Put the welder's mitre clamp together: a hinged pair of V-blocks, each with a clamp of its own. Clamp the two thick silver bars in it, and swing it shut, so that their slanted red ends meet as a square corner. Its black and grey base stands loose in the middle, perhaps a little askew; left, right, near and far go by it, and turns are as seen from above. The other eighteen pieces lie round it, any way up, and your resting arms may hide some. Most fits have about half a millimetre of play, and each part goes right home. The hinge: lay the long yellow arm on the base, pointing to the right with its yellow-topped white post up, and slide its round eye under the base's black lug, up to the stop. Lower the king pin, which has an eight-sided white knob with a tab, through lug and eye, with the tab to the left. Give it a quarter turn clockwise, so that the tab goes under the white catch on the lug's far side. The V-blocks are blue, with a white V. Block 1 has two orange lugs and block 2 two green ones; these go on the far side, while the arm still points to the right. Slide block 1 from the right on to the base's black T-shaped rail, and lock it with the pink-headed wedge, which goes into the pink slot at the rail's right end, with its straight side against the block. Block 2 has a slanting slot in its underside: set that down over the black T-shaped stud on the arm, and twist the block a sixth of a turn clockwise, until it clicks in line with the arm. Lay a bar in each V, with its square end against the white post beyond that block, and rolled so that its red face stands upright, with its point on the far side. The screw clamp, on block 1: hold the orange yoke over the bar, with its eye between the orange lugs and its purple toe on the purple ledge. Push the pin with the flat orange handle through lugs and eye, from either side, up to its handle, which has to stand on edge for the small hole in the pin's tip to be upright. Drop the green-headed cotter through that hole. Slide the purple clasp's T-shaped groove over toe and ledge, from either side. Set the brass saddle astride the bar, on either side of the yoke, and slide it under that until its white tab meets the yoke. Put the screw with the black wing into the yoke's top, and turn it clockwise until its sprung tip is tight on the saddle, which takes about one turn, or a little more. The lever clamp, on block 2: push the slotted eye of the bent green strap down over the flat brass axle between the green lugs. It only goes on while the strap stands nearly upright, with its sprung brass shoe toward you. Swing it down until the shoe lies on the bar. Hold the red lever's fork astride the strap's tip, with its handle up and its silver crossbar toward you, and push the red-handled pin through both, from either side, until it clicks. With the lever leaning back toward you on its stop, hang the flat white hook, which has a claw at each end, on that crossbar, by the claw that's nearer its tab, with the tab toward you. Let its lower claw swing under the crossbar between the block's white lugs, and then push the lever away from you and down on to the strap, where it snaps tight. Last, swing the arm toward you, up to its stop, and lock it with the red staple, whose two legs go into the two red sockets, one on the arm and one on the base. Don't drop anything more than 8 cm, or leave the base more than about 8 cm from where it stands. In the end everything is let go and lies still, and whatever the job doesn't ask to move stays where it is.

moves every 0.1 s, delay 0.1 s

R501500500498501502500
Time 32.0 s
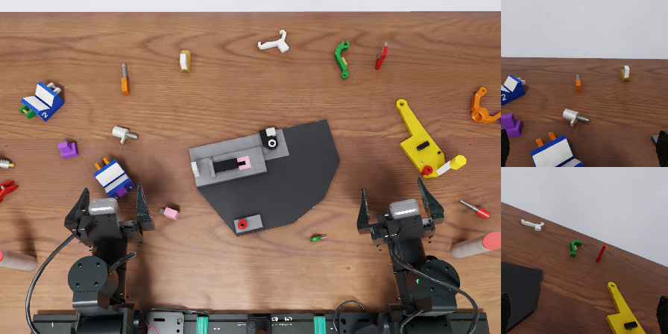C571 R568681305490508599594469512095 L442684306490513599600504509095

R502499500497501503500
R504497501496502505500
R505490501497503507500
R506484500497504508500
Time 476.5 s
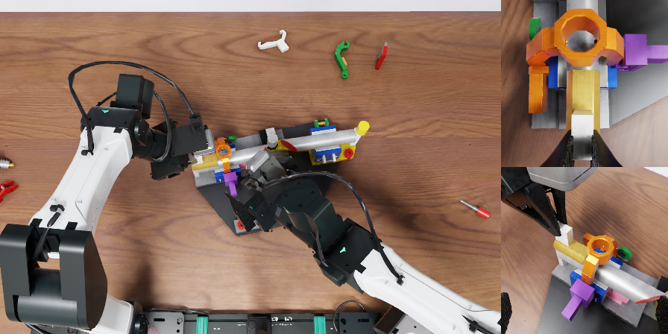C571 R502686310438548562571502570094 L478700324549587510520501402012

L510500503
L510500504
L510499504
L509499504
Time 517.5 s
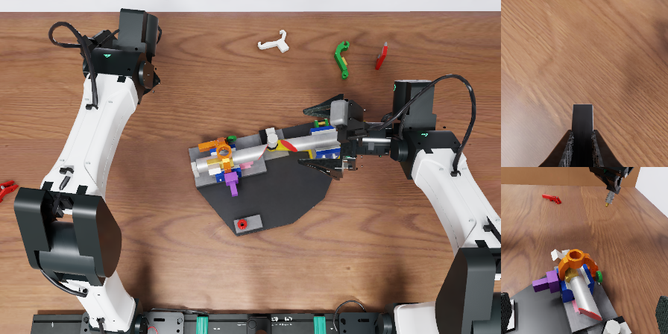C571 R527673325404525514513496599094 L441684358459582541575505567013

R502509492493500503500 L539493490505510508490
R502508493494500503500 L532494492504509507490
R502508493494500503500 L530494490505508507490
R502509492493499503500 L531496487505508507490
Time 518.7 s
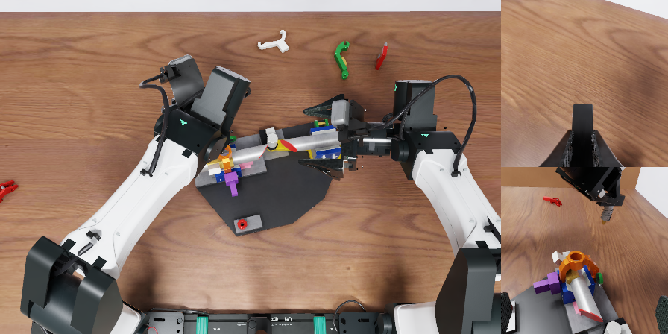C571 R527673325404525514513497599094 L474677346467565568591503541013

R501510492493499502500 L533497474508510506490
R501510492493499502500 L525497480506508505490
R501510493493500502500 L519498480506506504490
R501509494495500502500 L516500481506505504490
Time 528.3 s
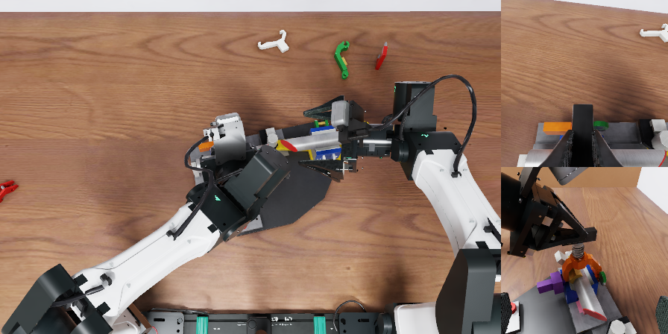C571 R527673325404525513513498599094 L492685329481554582598502522013

R501509494494499502500
R501510493493499502500
R501509494494499502500
R501508495495500502500
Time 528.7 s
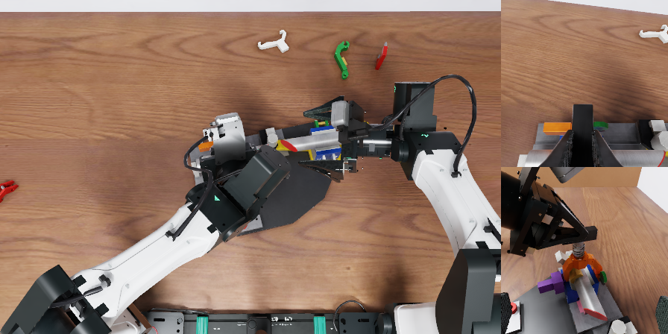C571 R527674324404525513513499599094 L492685329481554582598501522013

R501508495495500502500
R501509495495500502500 L499501501
R501509494494500502500
R501509493494500502500 L499502501
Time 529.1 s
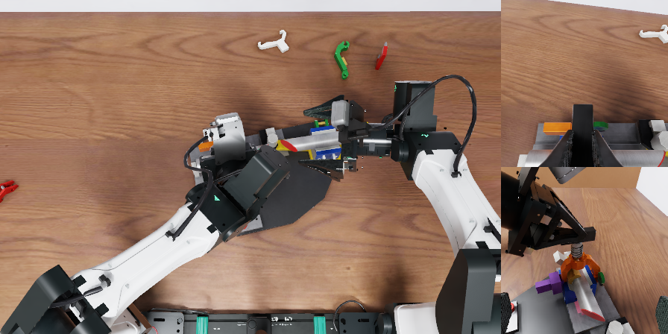C571 R527673325404525514513497599094 L492685329481554582598501522013

R501510493494499502500 L498502501
R501510493493499502500 L498502501
R501510493494499502500 L498503501500499501490
R501509494495500502500 L499503502
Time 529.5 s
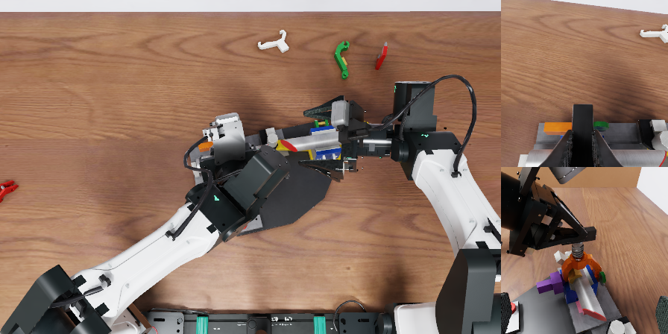C571 R527674324404525513513499599094 L492685329481554582598502522013

R501509495495500502500 L498503502
R501509494494500502500 L498503502
R501510493493499502500 L498503502
R501510493493499502500 L499503502
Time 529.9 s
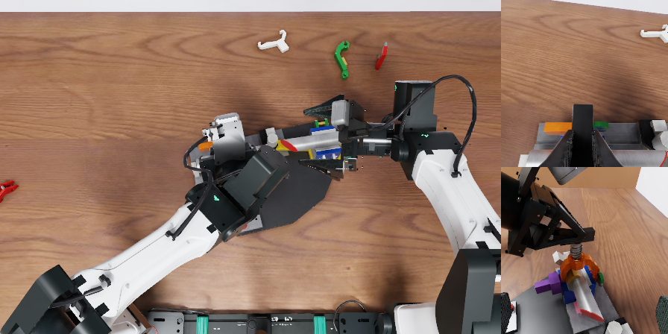C571 R527673325404525514513497599094 L492685329481554582598502522013

R501509493494499502500 L499503502
R501509495495500502500 L499504501
R501509495495500502500 L499503501
R501509494495500502500 L499504501
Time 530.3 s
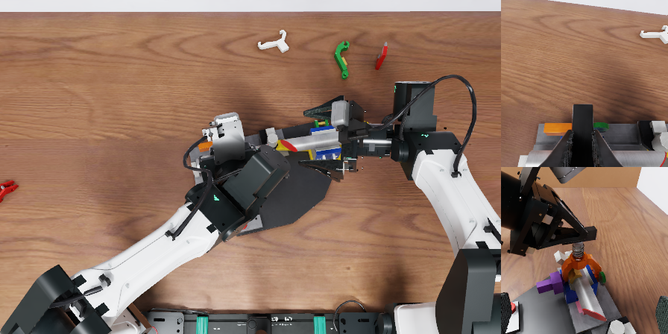C571 R527673325404525514513497599094 L492685330481553582598501522013

R501510493493500502500 L499504501
R501510493493499502500 L499504501
R501510492493499502500 L499503501
R501510493494499502500 L499503501
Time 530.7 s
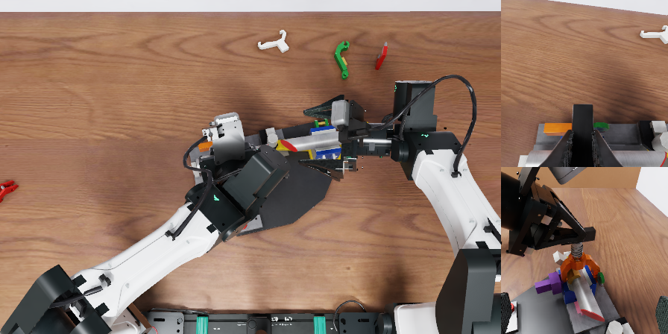C571 R527673325404525513513498599094 L492685330481553582598501522013

R501509494495500502500 L499504501
R501509494495500502500 L499504501
R501509494494500502500 L499504501
R501510493493499502500 L499503501
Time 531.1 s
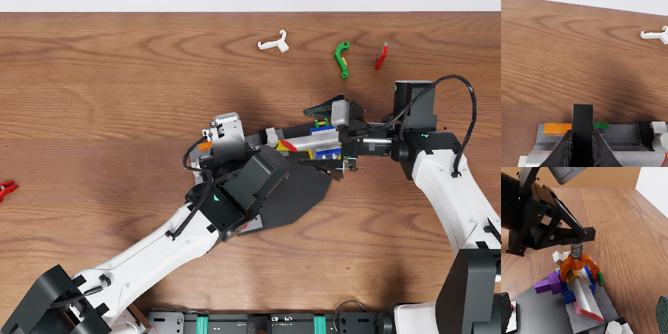C571 R527673325404525514513497599094 L492685330481553582597501522013

R501510493493499502500 L499503501
R501510493494499502500 L499503501
R501509495495500502500 L500503500
R501509495495500502500 L500503500
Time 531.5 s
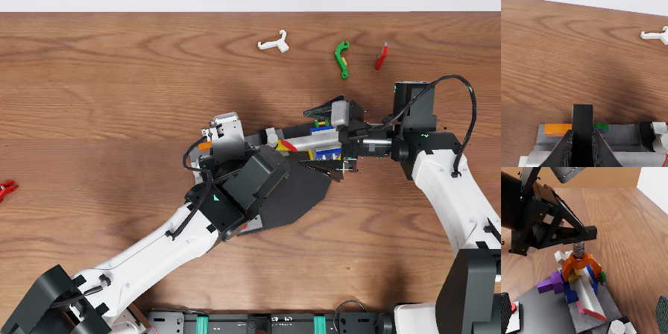C571 R527673325404525513513498599094 L491685330480553582597501523013

R501509494494500502500 L500503500
R501510493493499502500 L500504500
R501510493493499502500 L500504500
R501509494494500502500 L500503500
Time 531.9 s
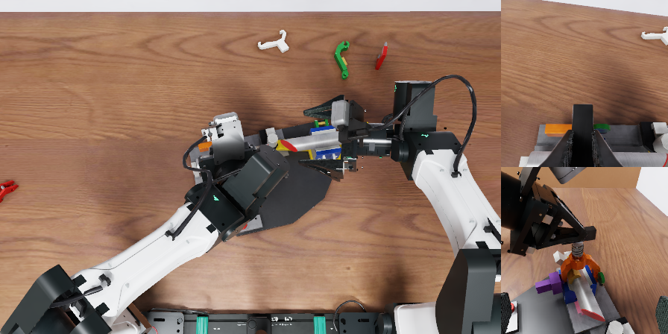C571 R527674324404525513513499599094 L491685330480553582597501523013

R501509495495500502500 L501503500
R501509494495500502500 L500503501
R501510493494499502500 L500503501
R501510493493499502500 L501503500
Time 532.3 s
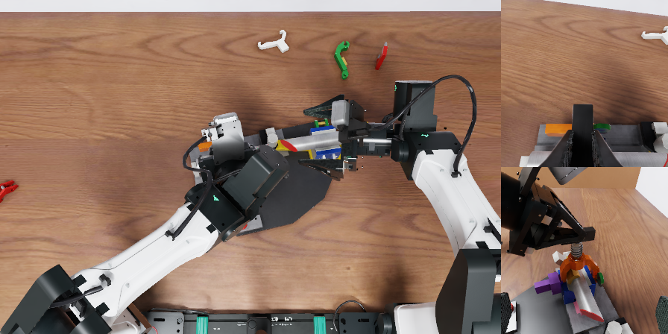C571 R527673325404525514513497599094 L491685330480553582597501523013

R501510493493499502500 L501503500
R501509494495500502500 L501503500
R501509495495500502500 L501503500
R501509494494500502500 L501503500
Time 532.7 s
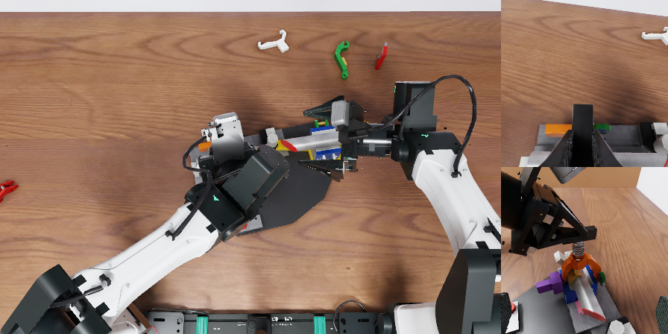C571 R527673325404525514513497599094 L491685330480553582597501523013

R501510493493499502500 L501502500
R501510493493499502500 L501501500
R501509493494499502500
R501509495495500502500
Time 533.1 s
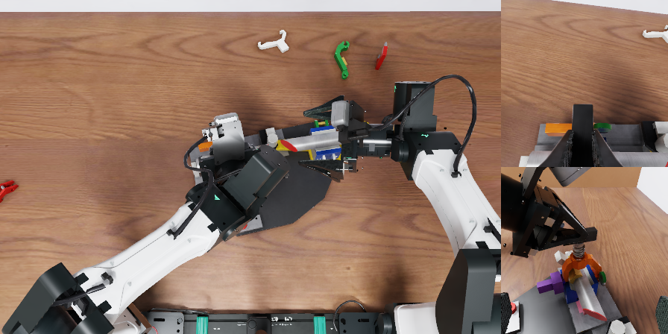C571 R527674324404525513513499599094 L491685330480553582597502523013

R501509495495500502500
R501509494494500502500
R501510493493499502500
R501510493493499502500
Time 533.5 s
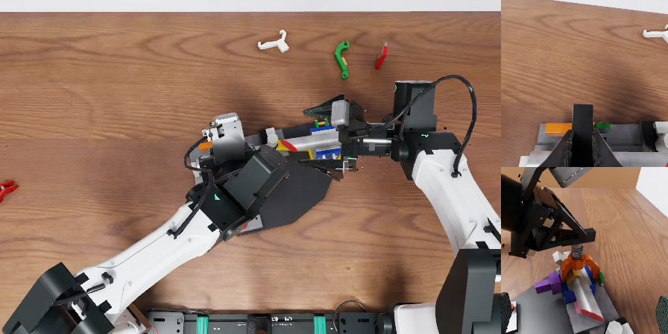C571 R527673325404525514513497599094 L491686330480553582597502523013

R501509494494500502500
R501508495495500502500
R501509494495500502500
R501510493494499502500
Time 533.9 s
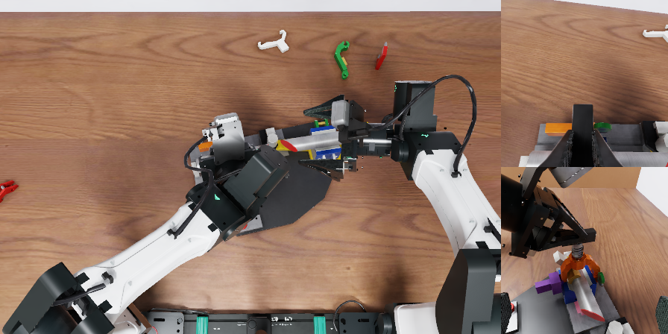C571 R527673325404525514513497599094 L491686330480553582597502523013

R501510493493499502500
R501510493494500502500 L500499500
R501509494495500502500 L500498500
R501509494494500502500
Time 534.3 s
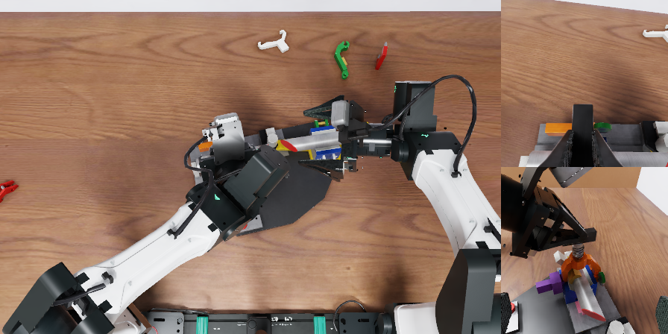C571 R527673325404525514513496599094 L491686330480553582597502523013

R501510492493499502500 L500499500
R501510492493499502500 L500500500
R501510493494500502500 L500501500
R501509494495500502500 L500502500
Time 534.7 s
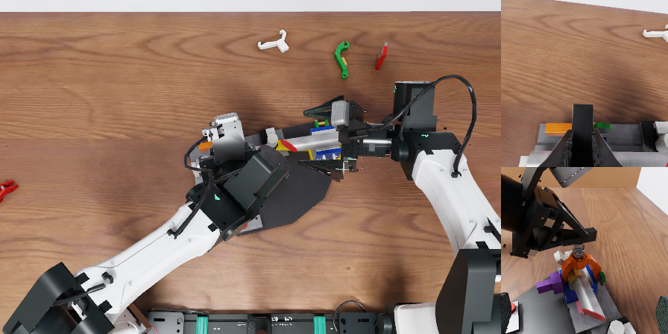C571 R527673325404525514513498599094 L491686330480553582597502523013

R501509493494499502500 L500502500
R501510492493499502500 L500503500
R501510493494499502500 L500504500
R501509494495500502500 L499504500
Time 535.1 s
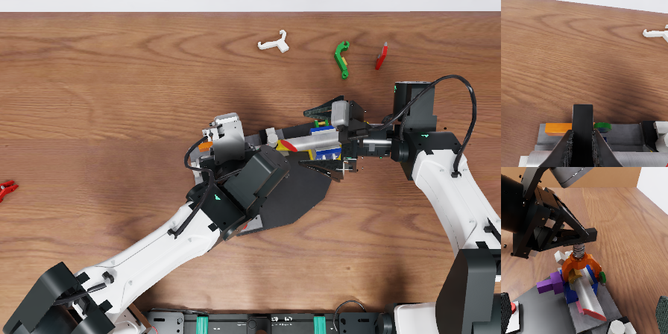C571 R527673325404525513513498599094 L491686330480553582597502523013

R501509494495500502500 L499504499
R501509494494500502500 L499504499
R501510493493499502500 L499503499
R501510493493499502500 L499503499
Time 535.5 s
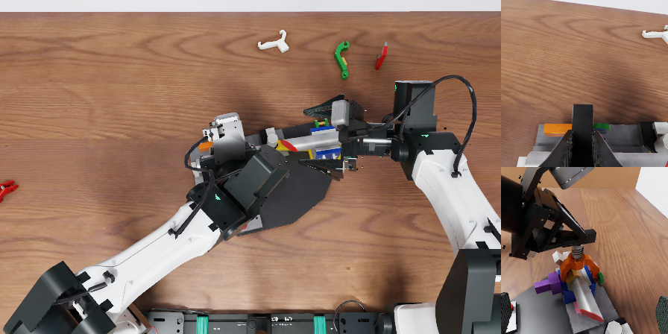C571 R527673325404525514513497599094 L491686330480553582597502523013

R501509493494499502500 L499503499
R501509495495500502500 L499503499
R501509495495500502500 L499503499
R501509494494500502500 L499503499
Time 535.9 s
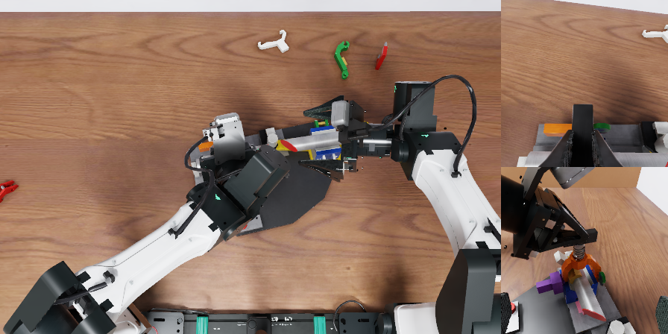C571 R527673325404525514513497599094 L491686330480553582597502523013

R501510493493499502500 L499502499
R501510493493499502500
R501509494494500502500
R501508495495500502500
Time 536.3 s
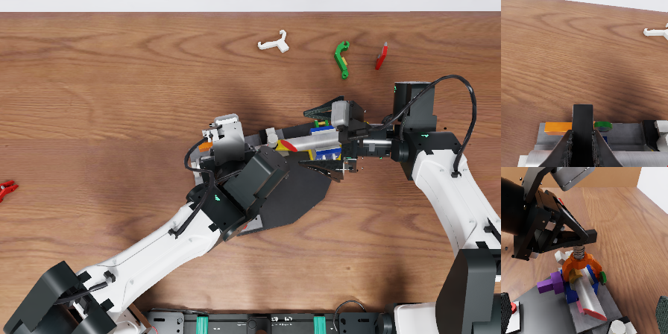C571 R527673325404525513513498599094 L491687330480553582597502523013

R501509494495500502500
R501510493494499502500
R501510493493499502500
R501510493493499502500
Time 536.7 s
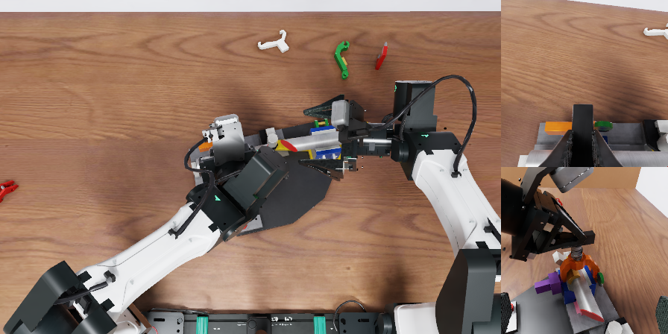C571 R527673325404525513513498599094 L491687330480553582597502523013

R501509494495500502500
R501509495495500502500
R501509494494499502500
R501510493493499502500
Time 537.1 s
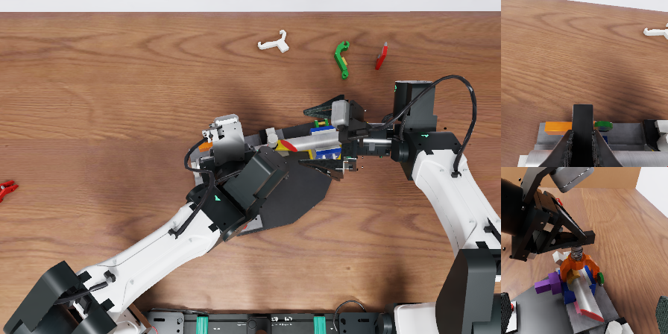C571 R527673325404525514513498599094 L491687330480553582597502523013

R501509494494500502500
R501508495495500502500
R501509494495500502500
R501510494494499502500
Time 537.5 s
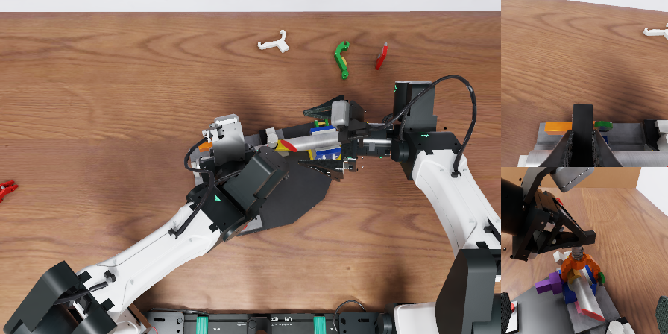C571 R527673325404525514513497599094 L491687330480553582597502523013

R501510493494499502500
R501509493494499502500
R501509494494500502500
R501509494494500502500
